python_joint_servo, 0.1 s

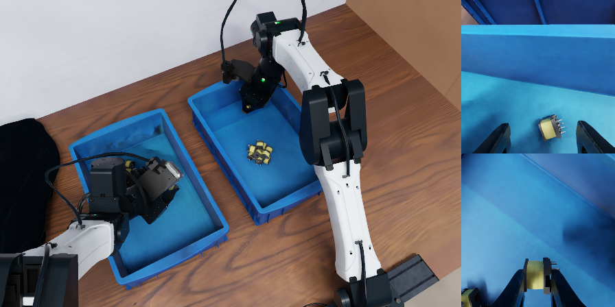R joints -11 145 133 -71 -17 -45, 514 -311 71, 17 27 -95, 57 -81 -13, 15. L joints -27 118 63 14 27 40, 408 -47 68, 39 -70 -60, -92 -28 -27, 46. Camera -16 12 834, 47 -24 -85, -46 -89 0
right.servo_j([-0.199, 2.538, 2.315, -1.244, -0.305, -0.787])
right.gripper.move(0.015)
left.servo_j([-0.468, 2.054, 1.093, 0.240, 0.472, 0.701])
left.gripper.move(0.046)

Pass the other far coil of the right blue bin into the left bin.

right.servo_j([-0.198, 2.439, 2.273, -1.349, -0.379, -0.650])
right.gripper.move(0.009)
left.servo_j([-0.468, 2.004, 1.136, 0.252, 0.612, 0.633])
